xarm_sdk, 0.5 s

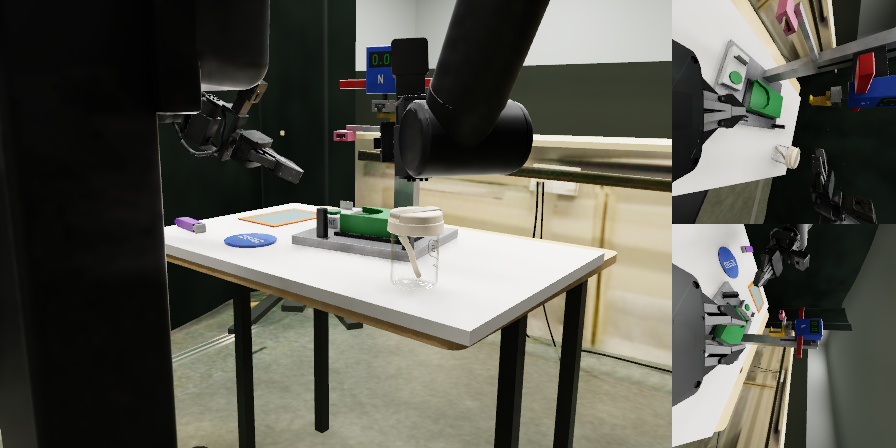R 192 -194 207, 77 63 -12, 63 -77 4, 31. L 226 85 136, 37 -80 -47, -91 -42 0, 0. Camera -553 -718 276, 73 65 -21, 67 -75 0
right.set_servo_cartesian([192.4, -194.2, 207.3, 159.6, -82.9, 59.6])
right.set_gripper_position(248)
left.set_servo_cartesian([226.0, 85.3, 136.2, 179.6, -61.9, -65.0])
left.set_gripper_position(0)

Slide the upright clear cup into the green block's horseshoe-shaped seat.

right.set_servo_cartesian([159.3, -244.8, 169.6, 169.0, -77.9, 68.9])
right.set_gripper_position(252)
left.set_servo_cartesian([226.1, 85.1, 136.4, 179.6, -61.9, -65.0])
